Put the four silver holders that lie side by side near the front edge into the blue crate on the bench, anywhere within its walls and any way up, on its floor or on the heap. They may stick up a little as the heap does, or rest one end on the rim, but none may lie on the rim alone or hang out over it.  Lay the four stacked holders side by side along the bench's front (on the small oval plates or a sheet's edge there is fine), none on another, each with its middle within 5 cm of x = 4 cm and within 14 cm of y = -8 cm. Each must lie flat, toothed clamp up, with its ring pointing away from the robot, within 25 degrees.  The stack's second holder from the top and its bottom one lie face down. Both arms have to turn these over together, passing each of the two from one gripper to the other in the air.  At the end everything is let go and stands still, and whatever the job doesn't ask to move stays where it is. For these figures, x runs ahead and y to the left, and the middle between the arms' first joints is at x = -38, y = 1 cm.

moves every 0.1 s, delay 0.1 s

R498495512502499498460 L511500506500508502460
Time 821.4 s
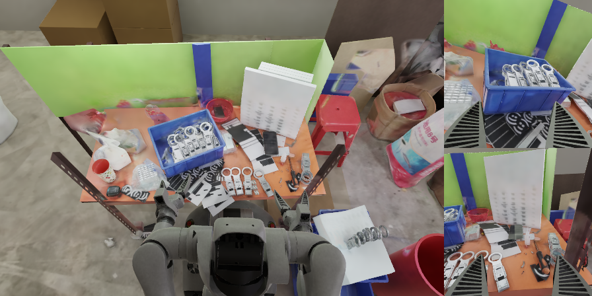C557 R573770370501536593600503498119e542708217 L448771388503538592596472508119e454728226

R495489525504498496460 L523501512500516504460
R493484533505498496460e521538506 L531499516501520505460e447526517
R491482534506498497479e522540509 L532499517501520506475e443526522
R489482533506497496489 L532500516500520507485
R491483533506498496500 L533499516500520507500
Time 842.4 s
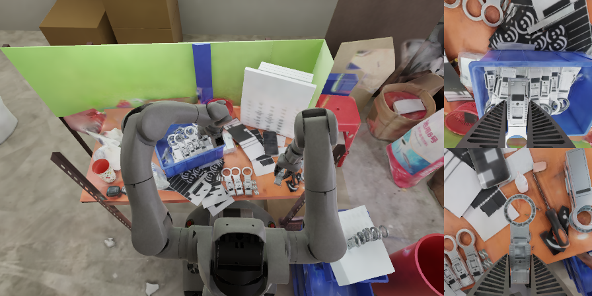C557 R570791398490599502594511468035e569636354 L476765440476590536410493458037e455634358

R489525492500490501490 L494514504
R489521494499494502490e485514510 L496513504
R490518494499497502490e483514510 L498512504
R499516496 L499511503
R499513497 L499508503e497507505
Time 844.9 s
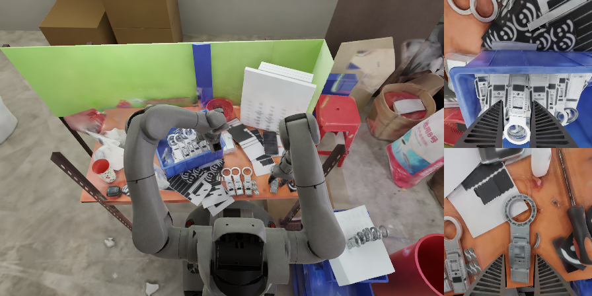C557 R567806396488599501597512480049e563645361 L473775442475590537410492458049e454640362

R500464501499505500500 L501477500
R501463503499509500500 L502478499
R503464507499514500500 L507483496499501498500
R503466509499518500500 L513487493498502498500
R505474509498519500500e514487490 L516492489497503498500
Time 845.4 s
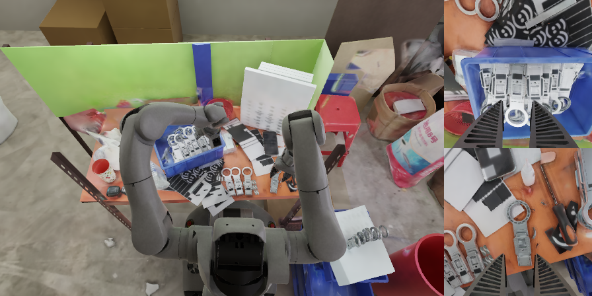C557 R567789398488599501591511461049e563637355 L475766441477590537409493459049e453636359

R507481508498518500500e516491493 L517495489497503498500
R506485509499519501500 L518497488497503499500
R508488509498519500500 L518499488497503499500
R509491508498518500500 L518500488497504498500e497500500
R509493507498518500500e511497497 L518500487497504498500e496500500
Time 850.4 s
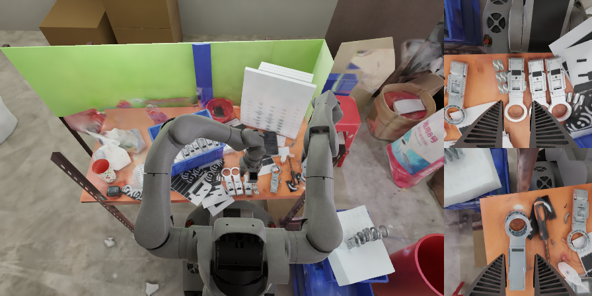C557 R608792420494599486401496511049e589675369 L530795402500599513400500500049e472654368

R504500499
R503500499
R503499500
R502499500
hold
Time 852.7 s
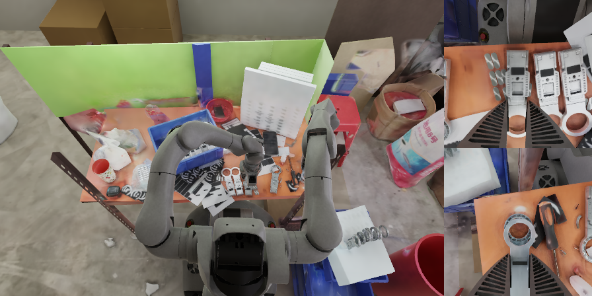C557 R609802416495599485401497512031e589678370 L531810406500599514400500501031e475665371

R499490498 L499488499
R499478500 L500476500
R498468501 L500467500
R498477502 L500478499
R497491502 L499492499
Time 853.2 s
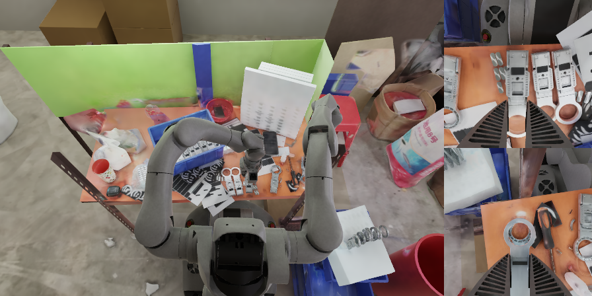C557 R609793416495599484401497512031e588674369 L531801406500599515400500501031e473660370

R498498500 L499498497
R498499501 L500498497
R498499501 L500499497
R498499501 L500499497
L500499498
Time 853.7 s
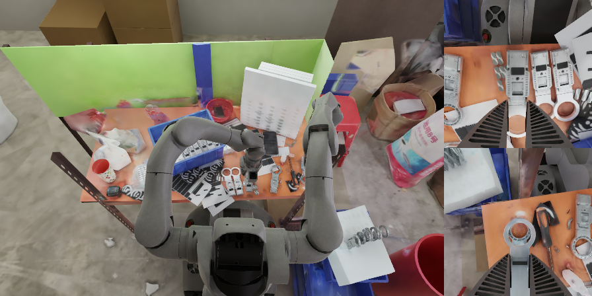C557 R609793416495599484401497512031e588673369 L531801406500599515400500501031e473659370

hold
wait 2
L499486501
L498472502
L497466505
L496465505
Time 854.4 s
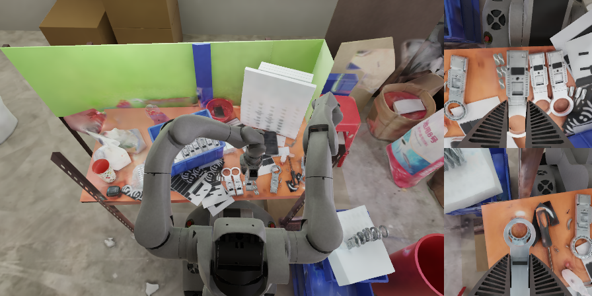C557 R609793416495599484401497512031e588673369 L530792406500599514400500501031e470654368

L496465505
L497465505501499501490
L494467508501498501490
L491468512502498501490e489486494
L486470517503497501490
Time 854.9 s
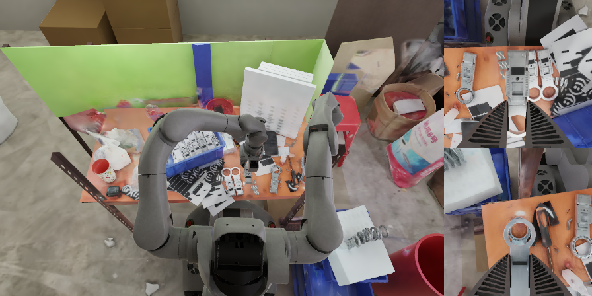C557 R609793416495599484401497512031e588673369 L528775408498599515400498499031e466646365

L483474518503496501490
L480479520502495502490
L478482523503495503490
L476486524503495503490e501490493
L475488524503495502490e502491493
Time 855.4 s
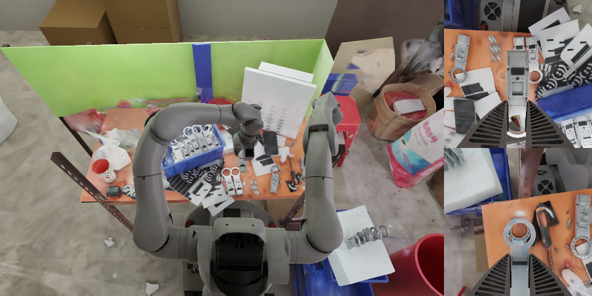C557 R609793416495599484401497512031e588673369 L519766417494598518400495492031e462642363

L478489526504495502490
L477492525504495502490
L474495525504495503490
L473495527504495503490
L474496527504495503490e505500499
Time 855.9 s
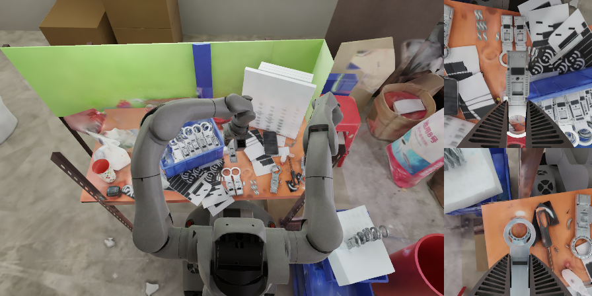C557 R609793416495599484401497512031e588673369 L507762429488597523402492483031e462640362

L473498526503495503490e507501499
L478497525504495502490
L477498525504495502490
L475499527504495503490
L473501527504494503490
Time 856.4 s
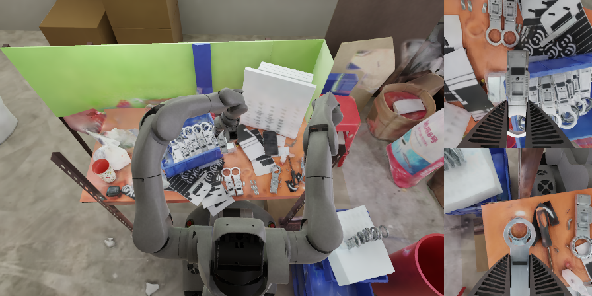C557 R609793416495599484401497512031e588673369 L495761441481595527404488474031e463641362

L473503525503495503490
L473503525503495503490e509509504
L475507523503495503490e511510505
L484507519503497502490
L488508514502497502490
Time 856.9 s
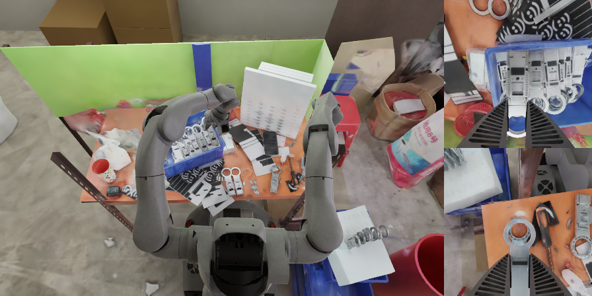C557 R609793416495599484401497512031e588673369 L482764453474592529408485464031e465646365

L492511509
L496513505
L498512504
L498511504
L498509504
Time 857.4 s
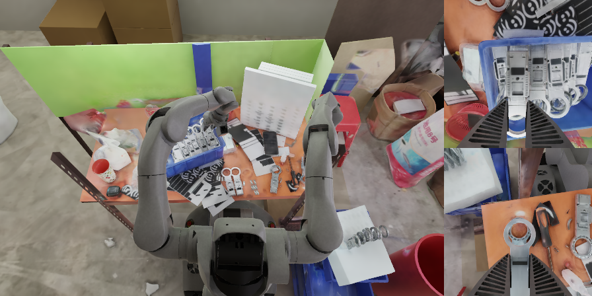C557 R609793416495599484401497512031e588673369 L480769455473592529408485463031e466650367

L498506504e507502499
L498505504e507501499
L501501504
L500502503
L499504503
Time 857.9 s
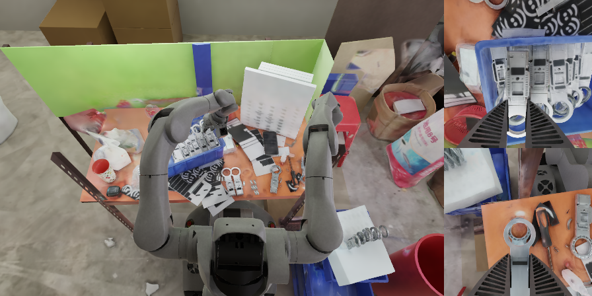C557 R609793416495599484401497512031e588673369 L480772455472591530408484463031e468651367

L499505503
L499503503501500500514
L499501503501500500514
L498500503501500500513
L498500504
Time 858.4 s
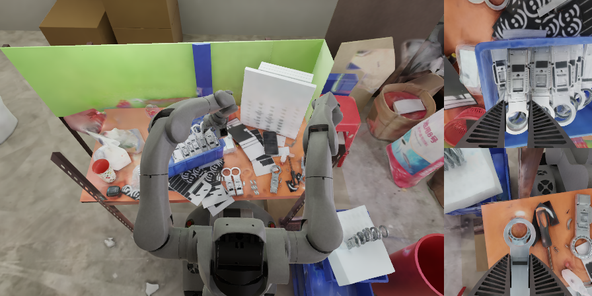C557 R609793416495599484401497512031e588673369 L480773455473592529408485463043e468652368

L498499504
L499499503
L499500502
hold
hold
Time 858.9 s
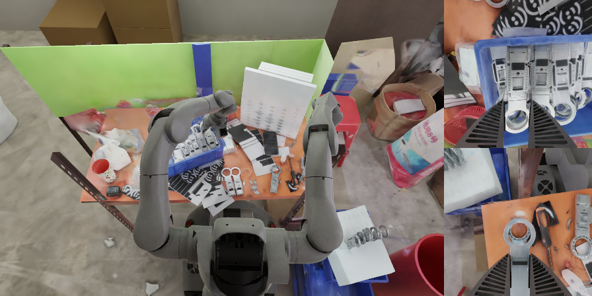C557 R609793416495599484401497512031e588672369 L480773456473591530408485463044e468651367

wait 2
R500487500 L500490500
R500473500 L500480500
R497468504504496502490 L504471498499499499510
R493469508506491505490 L507467497499498497510
R492474511508487507490 L516475494496496490506
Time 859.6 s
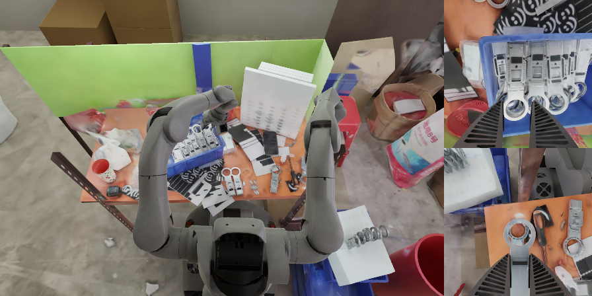C557 R608784416494599486400495507031e587665367 L480765456473591530409485462050e467649366

R490482513510487508490 L524484490494493484500
R490486512510486508490 L525490489493492483500
R490486511510486508490 L525493489492493483500
R488487510510486508490 L526494489491494483500
R489487509510486507490 L525494489491494483500e490507505
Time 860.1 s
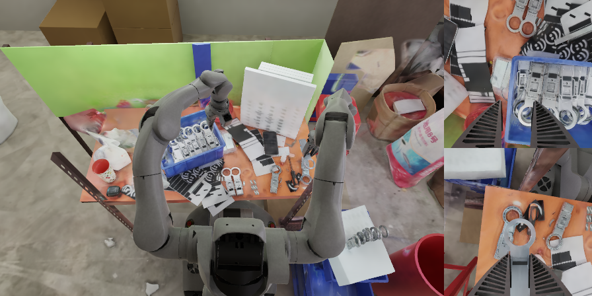C557 R603776422482598500404483478031e591649359 L494757451498599515413506451053e460648368

R488487509511487508490 L524495489492494483500e489507505
R487487508511487508490 L524495490492494483500
R487487507511487508490 L525495489491495482500
R486487507512487508490 L523496489491495482500
R486488506512487508490 L522496489491495482500
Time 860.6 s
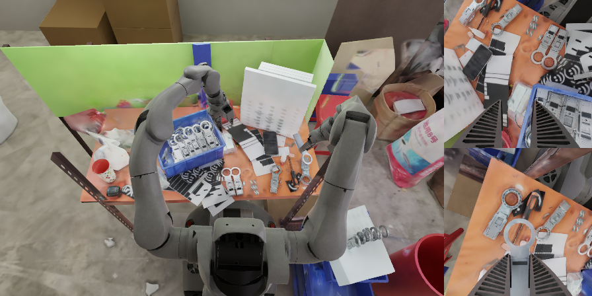C557 R597770425469594513415479451031e598643350 L506755445528596501424523439053e453654371

R486488506512487507490 L522496489491495482500
R486488505512487507490 L522497489491495483500
R487488504512487507490 L522496489491496483500
R488488503512488507490 L522495489492496482500
R489489501512488507490 L521496489492496482500
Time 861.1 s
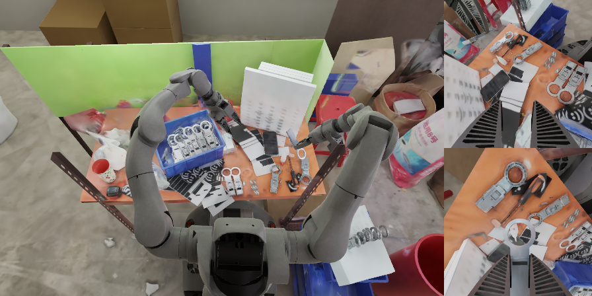C557 R588765428454586522433483428031e606642343 L517752440556583490439533428053e445662374

R490490500512489507490 L522495488491496482500e488521505
R491491499511489507490 L521496488491496482500
R491492498511489507490 L520496489491497482500
R490493497512489506490 L521494488491497481500
R488494495512489506490 L519496488491496482500
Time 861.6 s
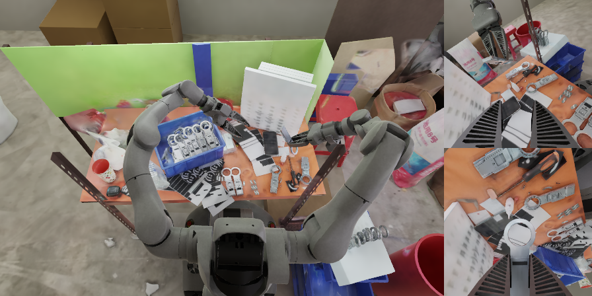C557 R580759428440575527452493413031e614646338 L527750435577562484454536419053e439672376

R487495495511489507490 L520495488491496482500
R487495495511489507490 L520493487492496482500
R483493495512489507490 L520494487492496482500
R481492496512490506490e505513504 L518493488492496483500
R484493497510491505490e502511506 L515495490493497485500
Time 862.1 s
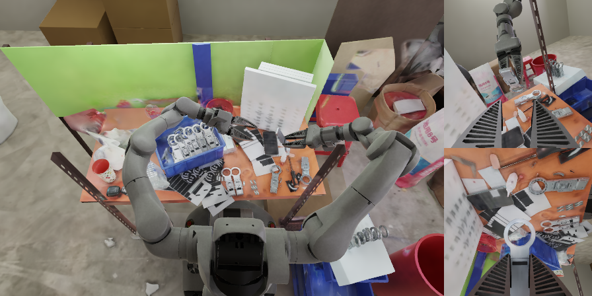C557 R571755426427562528471509405031e620653337 L537747430593533483472534410053e434684377

R490497496508493504490 L512494491494498488500
R496501496504497502490 L507496494497499493500
R495499498503497502490 L506495496498499494500
R493497498504496502490 L507493497497498493500
R494498498504497502490e499504505 L506495496497498494500
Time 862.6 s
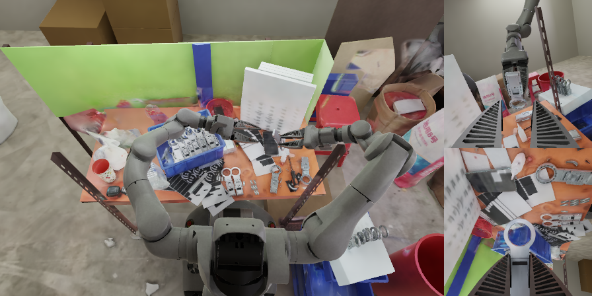C557 R567753425421556527480519404031e621657338 L541746427597518484480530407053e432692376

R495498499503498502490e498503504 L505494496498499495500
R498500498503498501490 L505493497498499495500
R500501498503498501490 L505493497498499494500
R500501497502498501490 L505494497499499494500
R498501498502498501490 L504495497499499495500
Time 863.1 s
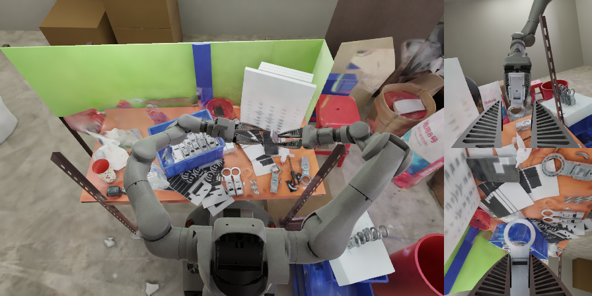C557 R564752425419552526485524404031e621659340 L543745425599510486484527405053e431695376

R498500499 L503495498499500497500
L502495500
L501495500
L501496500
L501496500
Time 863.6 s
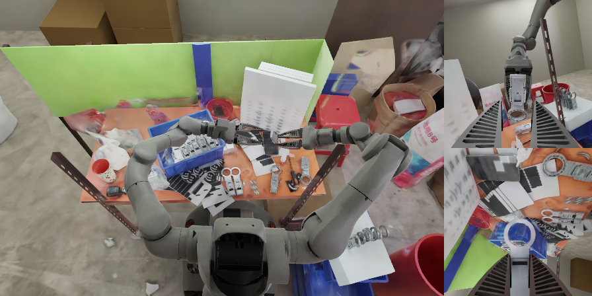C557 R563752424418551526486526404031e621660340 L544745425599507486485526405053e432697376

L500496500
L500498500
hold
hold
hold
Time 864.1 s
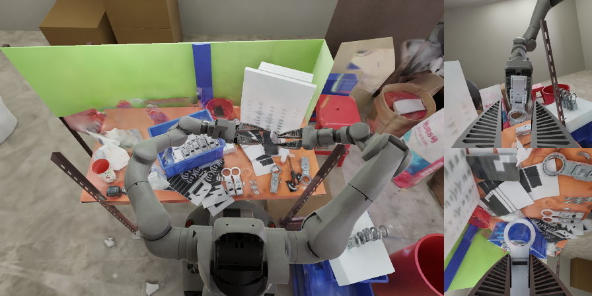C557 R563752424418551526486526404031e621660340 L544744425599506486485526405053e432697376

hold
L511502499
L520503498501501500500
L519505497
L516504497
L514503497
L512503497
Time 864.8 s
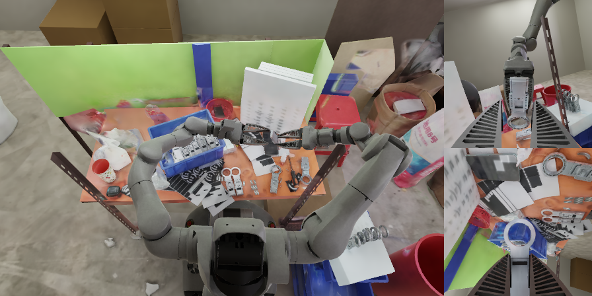C557 R563752424418551526486526404031e621660340 L552744424599506486485527405053e436698377

L510504497
L508504497
L507505498
L506505499
L504505499
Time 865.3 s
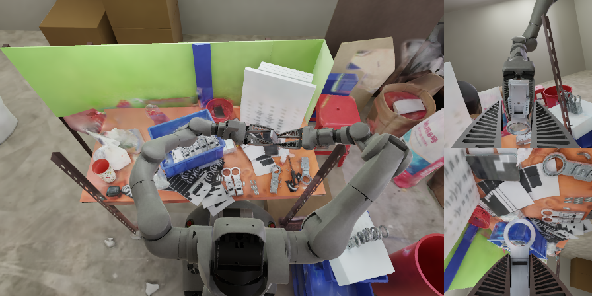C557 R563752424418551526486526404031e621660340 L556744423599505486485527405053e438698377

L504505500
L505505500
L504505499
L501505500500500501460
L500505499500501501460
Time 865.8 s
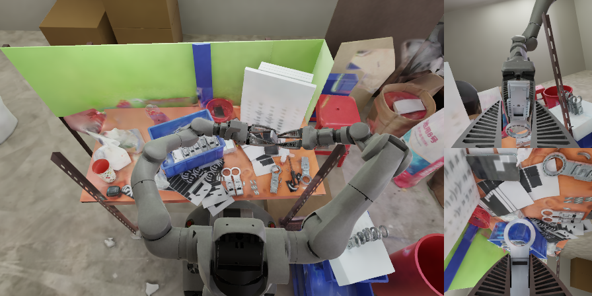C557 R563752424418551526486526404031e621660340 L558744423599505485485527405046e440698378

L500504500500500501463
L500504500500500501463
L500504500500500501463
L500503500
L500503500
L500504500
L500504500
L500503499
L500503499
L500503500
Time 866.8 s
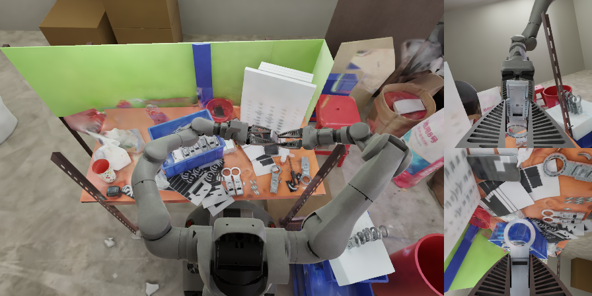C557 R564752425418551526486526404031e621660340 L558745423599506485484528405038e440698378

L500503500
R499499499500500500524 L500503500
R499499499500500500524 L500503500
R499500499500500500522 L500503499
L499503500
L499502500
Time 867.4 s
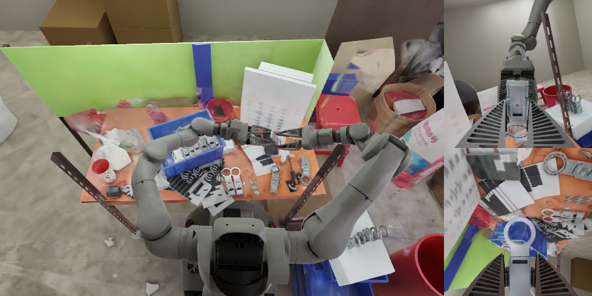C557 R563752424418551526486526404053e621660340 L558745423599506485484528405038e440698378

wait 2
R513494496 L492504502
R525487493 L484507503
R527495500496506498500 L481507497507502503490
R522506507492510496500 L482506488515505506490
R517510507490510495500 L483504484518506507490
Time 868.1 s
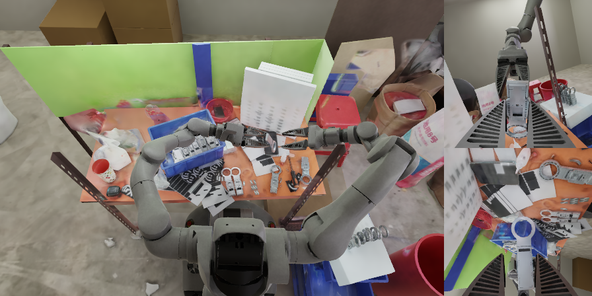C557 R570749423419553527483523404054e623658336 L552750421598512483480532408038e438698377

R516511506490511495500 L484502485518506507490
R516511504490511495500 L485502485517507506490
R517510505490511495500 L486501486517508506490e487483497
R518510505490511494500 L487504487517508507490e488483496
R518511504490511494500 L487506489516507506490
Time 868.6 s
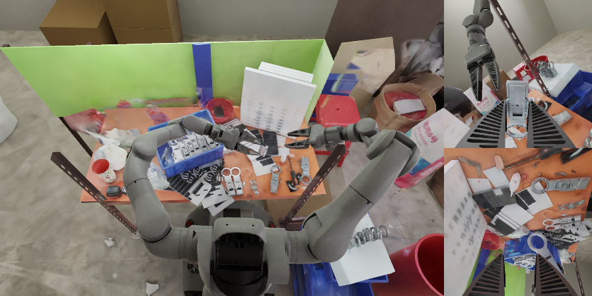C557 R577754427430565531465507407054e618650336 L543756413591533477461557428038e433688376

R517510504490511495500 L488506488516508506490
R518511503490511495500 L489506489516509507490
R518511501490511495500 L491507490516509507490
R518511501490511495500 L492508491516508507490
R518511501490511495500 L493509492516508508490
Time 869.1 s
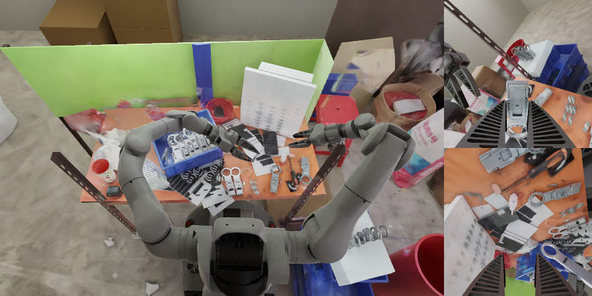C557 R583758429440574531450496414054e613644338 L537763408583550476445568451038e430680375

R518510501490511495500e492494502 L494510495516508509490
R516510500490511495500e492495503 L496511496515507509490
R511507505491511495500 L497511496515507509490e491485493
R509507505491510495500 L498512497515507510490e492485493
R508508503491510496500 L498515497515506511490
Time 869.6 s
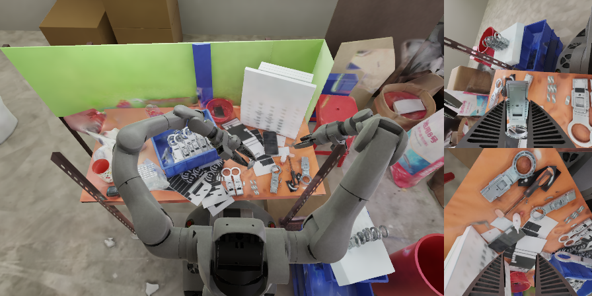C557 R591763429453583528433486427054e608641341 L533771405570569482429567480038e427670372

R507510501491510496500 L499514497515505511490
R507511501491511496500 L500513497515505511490
R507511501492511496500 L500514497515504512490
R507511500492511495500 L501515496514504513490
R506511500492511495500 L502515495514503514490
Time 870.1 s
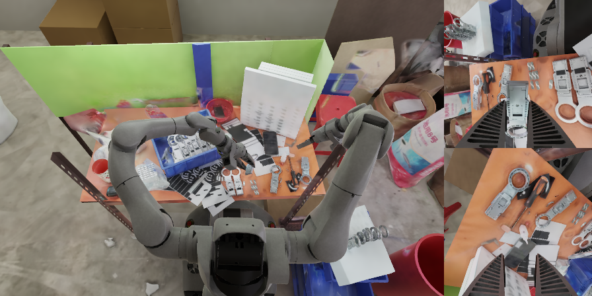C557 R597767429464590523418482445054e602641346 L532780404553585499415553503038e428662370

R506512501492511496500 L502515495514502515490
R506512500492511496500 L503515494513501515490e524492505
R506513499492511496500 L503515494513500515490e531496507
R505513499492511496500 L504516491512498515490
R505513499492511495500 L504515489512498515490
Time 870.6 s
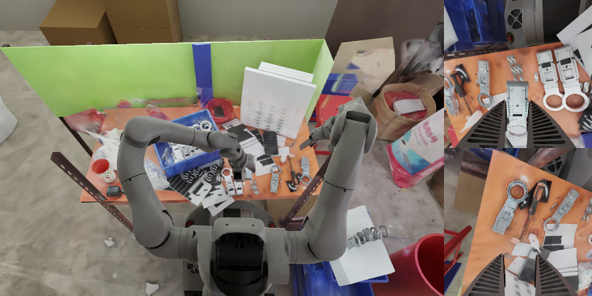C557 R602772429475595517408482466054e595643352 L532788403529593521405527514038e441657371

R504513499493511495500 L505514489513497515490
R504514498493512495500 L505515488513496514490
R504514497493512495500 L505523488509498511490
R505514497493512495500 L504530489506499508490
R507518496494511495500 L502534495503499504490
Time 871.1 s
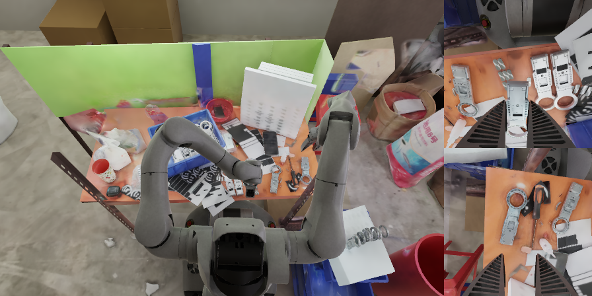C557 R605778429487599508401488491054e590650359 L532798399505590543400501510038e467661372

R509521495494510495500 L503532496
R509515495496507497500e491516511 L502522497
R509516495497506497500e492515509 L502512498
R506518497497505497500 L502506500
R507518496497505497500 L502505500
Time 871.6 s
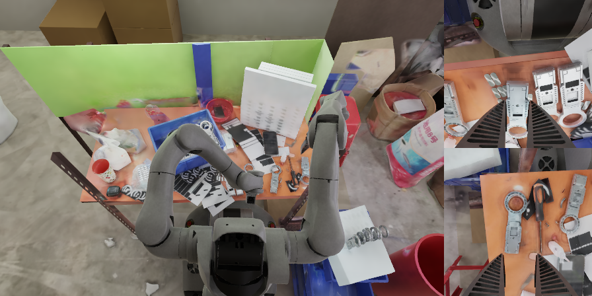C557 R607785429493600504400492503054e587657364 L532807398504590543400500510038e474668373

R507511496498503498500 L501503500
R506509497498502499500 L501501500500500500514
R507509498499503498500 L501500500500500500514
R506510497499503499500 L501500500500500500513
R506507496498502499500
